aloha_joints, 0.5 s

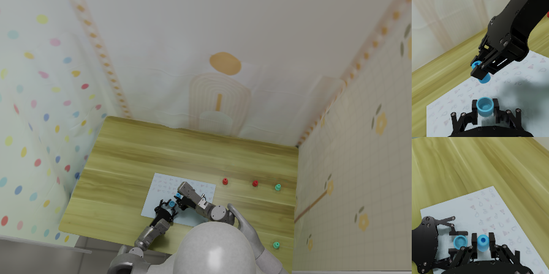R joints 3 11 -47 -107 0 44 18, 324 153 88, 38 73 -57, 89 -46 0, 17. L joints 44 13 -3 -102 13 -27 -17, 293 186 39, 88 -41 -24, -47 -82 -33, 23. Camera 46 33 1300, 42 3 -91, 10 -99 2
[0.773, 0.222, -0.060, -1.779, 0.221, -0.466, -0.291, 0.33, 0.045, 0.197, -0.813, -1.873, -0.006, 0.761, 0.321, 0.24]

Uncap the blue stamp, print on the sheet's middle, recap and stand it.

[0.746, 0.201, -0.049, -1.770, 0.328, -0.478, -0.232, 0.00, 0.048, 0.195, -0.812, -1.873, -0.004, 0.761, 0.322, 0.00]
